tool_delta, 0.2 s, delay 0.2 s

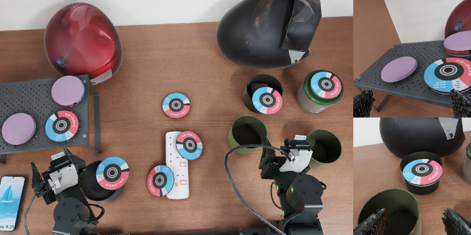R 255 748 211, -2 30 95, 99 12 -2, 51. L -317 707 158, -56 8 82, 80 31 52, 76. Camera 909, -1 93 36, 100 1 0

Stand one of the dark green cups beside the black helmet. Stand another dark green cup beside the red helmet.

R506576505454447516481 L525600464466488493464
